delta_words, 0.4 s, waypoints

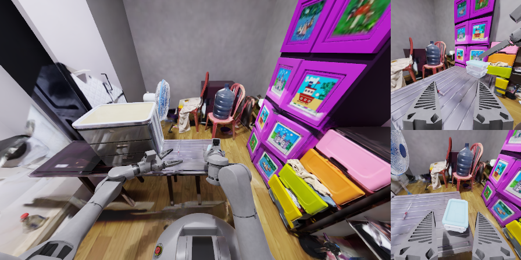R 110 522 488, 11 60 79, 99 0 -14, 119. L -134 581 507, 77 22 60, 61 0 -79, 119. Base. Camera 657, 0 59 81, 100 1 0

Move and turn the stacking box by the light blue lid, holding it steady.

R right 0 L right 0 tipaway 0 B510500500
